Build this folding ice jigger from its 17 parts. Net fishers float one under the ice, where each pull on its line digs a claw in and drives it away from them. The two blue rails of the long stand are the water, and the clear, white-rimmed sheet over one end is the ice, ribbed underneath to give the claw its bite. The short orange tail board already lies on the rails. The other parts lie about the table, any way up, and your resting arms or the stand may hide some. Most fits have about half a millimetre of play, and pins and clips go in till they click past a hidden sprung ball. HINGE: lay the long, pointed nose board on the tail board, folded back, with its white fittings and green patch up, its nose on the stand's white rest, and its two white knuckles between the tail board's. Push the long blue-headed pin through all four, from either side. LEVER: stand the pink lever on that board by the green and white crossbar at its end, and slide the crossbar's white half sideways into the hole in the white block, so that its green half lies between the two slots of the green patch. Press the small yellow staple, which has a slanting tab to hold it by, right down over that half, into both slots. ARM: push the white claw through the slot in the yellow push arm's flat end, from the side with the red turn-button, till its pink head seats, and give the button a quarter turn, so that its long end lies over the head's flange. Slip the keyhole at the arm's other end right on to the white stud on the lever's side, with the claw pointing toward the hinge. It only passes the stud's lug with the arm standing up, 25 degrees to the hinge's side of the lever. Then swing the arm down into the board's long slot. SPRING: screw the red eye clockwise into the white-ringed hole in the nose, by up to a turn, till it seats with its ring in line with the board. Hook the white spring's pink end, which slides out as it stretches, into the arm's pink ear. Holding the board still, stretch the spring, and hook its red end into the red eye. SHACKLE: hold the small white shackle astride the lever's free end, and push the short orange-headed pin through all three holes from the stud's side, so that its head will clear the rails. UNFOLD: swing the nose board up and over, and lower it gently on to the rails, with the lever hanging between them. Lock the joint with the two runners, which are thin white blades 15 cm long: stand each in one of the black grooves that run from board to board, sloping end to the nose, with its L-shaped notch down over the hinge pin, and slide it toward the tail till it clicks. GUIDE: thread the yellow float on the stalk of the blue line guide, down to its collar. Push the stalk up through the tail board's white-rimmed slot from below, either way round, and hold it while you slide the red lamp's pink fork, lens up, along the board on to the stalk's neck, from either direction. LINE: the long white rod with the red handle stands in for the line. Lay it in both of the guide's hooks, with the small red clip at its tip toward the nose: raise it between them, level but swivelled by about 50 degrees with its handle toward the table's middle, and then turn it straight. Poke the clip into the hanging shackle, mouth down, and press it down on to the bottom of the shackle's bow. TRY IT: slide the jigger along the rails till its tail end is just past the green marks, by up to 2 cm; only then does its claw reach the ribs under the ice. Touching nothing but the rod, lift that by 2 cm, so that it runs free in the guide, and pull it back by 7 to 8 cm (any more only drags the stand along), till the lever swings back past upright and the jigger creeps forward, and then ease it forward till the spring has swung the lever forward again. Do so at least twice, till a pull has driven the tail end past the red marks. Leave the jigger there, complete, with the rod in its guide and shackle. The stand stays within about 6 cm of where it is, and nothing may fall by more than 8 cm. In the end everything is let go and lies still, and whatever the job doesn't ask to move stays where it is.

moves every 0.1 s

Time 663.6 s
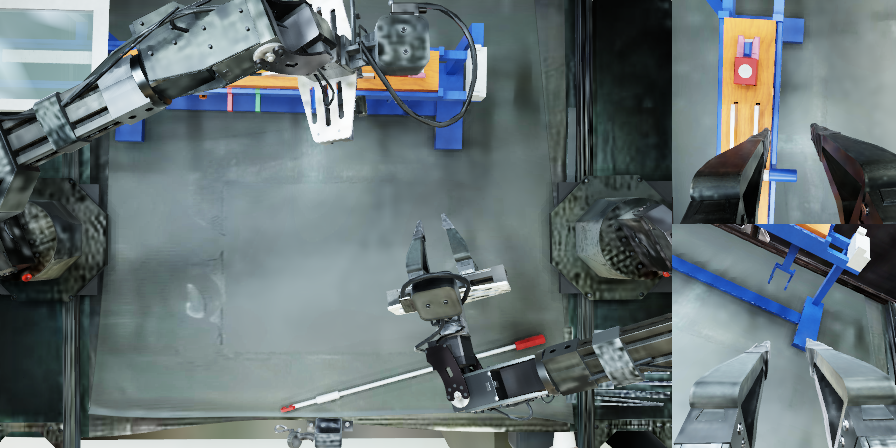C588 R534672256487538592590466527026 L509656294544590504509500400031

R499487468490490495500 L483516463502493504494
R499487468490489495500 L484517463503493504494
R499488470491489495500 L485517464504494503500
R500488470491489496500 L487518462504495502500
R500488470491489496500 L488520462504495502500
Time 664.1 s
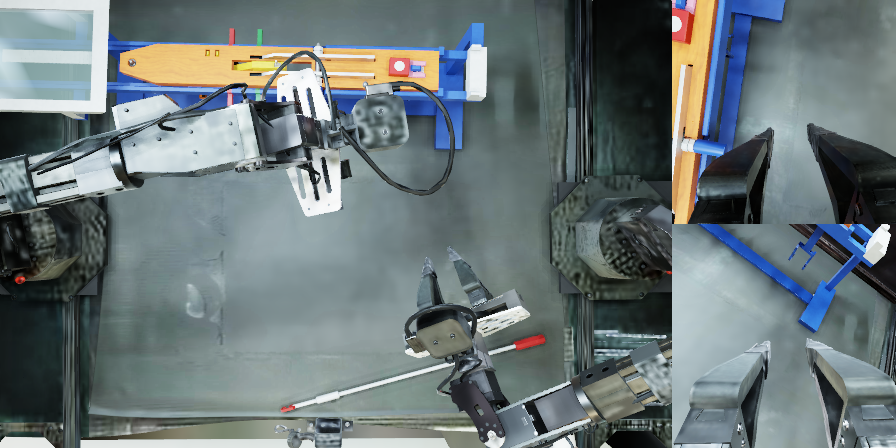C588 R535668245480551584581460544026 L503661277541591512520503402026

R499487470491488496500 L489520464504495502500
R499488470491487496500 L492521463505496502500
R499488470491488496500 L494521464505496501500
R499488471492488496500 L494521464505496500500
R499487471492488496500 L495521464505497499500
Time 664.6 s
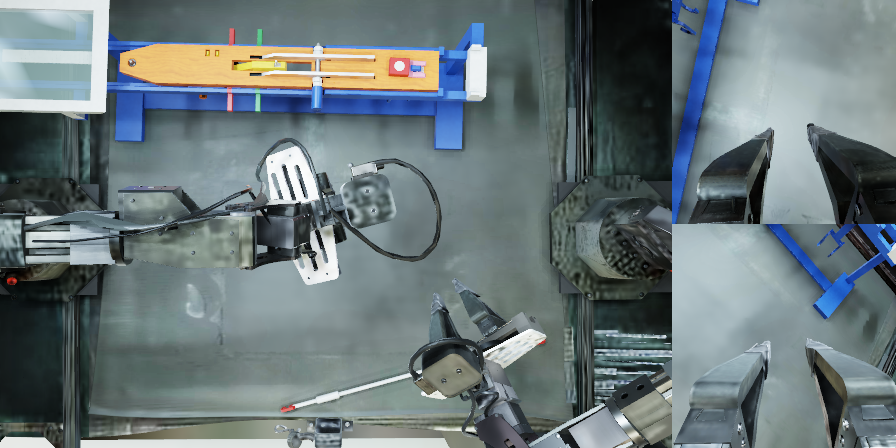C588 R536665234472562574567458561026 L502667260540589519530507405026

R499487471491487497500 L497522464505498499500
R499487471492487497500 L498523464505498499500
R500487471492487497500 L501523465506499498500
R500488472492487497500 L502526464506499498500
R500487472492487497500 L502529465505500499500
